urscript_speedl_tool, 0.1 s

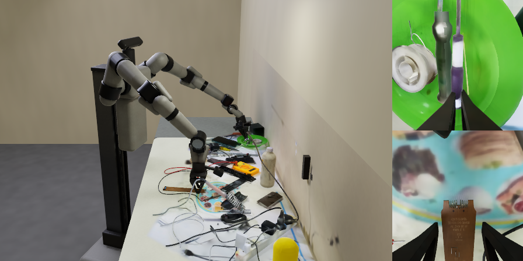R 11 814 1474, 0 100 -1, -14 -1 -99, 47. L 298 800 2064, 29 92 -25, -92 35 20, 6. Camera 827, 0 34 94, 100 0 0

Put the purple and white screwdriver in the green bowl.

speedl(in_tool([0.000, 0.000, 0.000, 0.00, 0.00, 0.00]), a=5) # right
rq_move(120) # right
speedl(in_tool([0.007, -0.004, 0.006, 0.03, -0.01, -0.02]), a=5) # left
rq_move(203) # left
